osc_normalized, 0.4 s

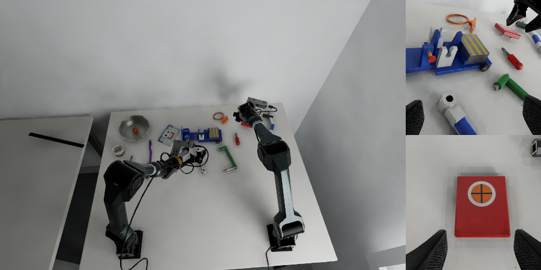R 550 -245 67, 40 -16 -90, -39 -92 0, 64. L 369 32 86, 68 -57 -47, -43 -82 38, 94. Camera -187 15 1029, 57 -2 -82, -4 -100 -1

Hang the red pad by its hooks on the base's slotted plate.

[0.000, -0.001, 0.000, 0.000, 0.000, 0.000, -0.36, 0.000, 0.000, 0.000, 0.000, 0.000, 0.000, -1.00]
